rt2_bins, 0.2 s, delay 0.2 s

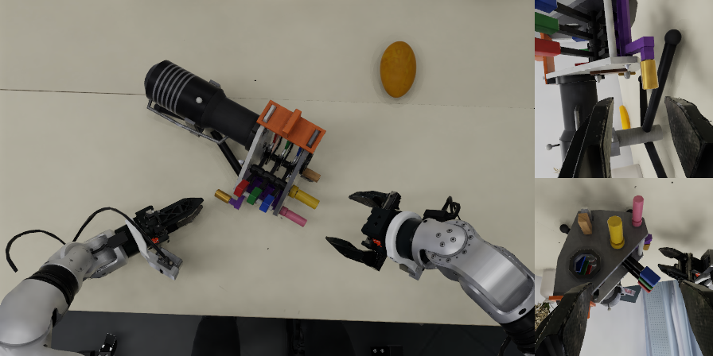R 255 -90 191, 32 59 -74, -88 48 1, 60. L 289 132 78, 52 -83 -19, -9 16 -98, 35. Camera 144 13 840, 25 1 -97, 3 -100 0

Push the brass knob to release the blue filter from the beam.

0 128 128 128 128 128 128 68 128 128 128 128 128 128 143
